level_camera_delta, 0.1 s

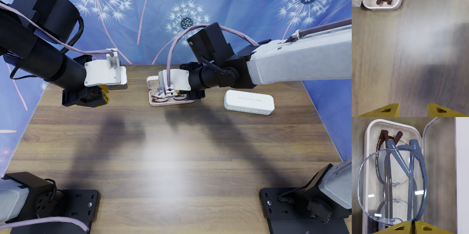R 10 417 340, -53 76 38, -12 -51 85, 1. L -176 340 252, 27 93 24, 15 20 -97, 17. Camera 498, 0 87 48, 100 0 0

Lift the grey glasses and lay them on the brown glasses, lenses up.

R492507498499500500499 L502503501499501500499
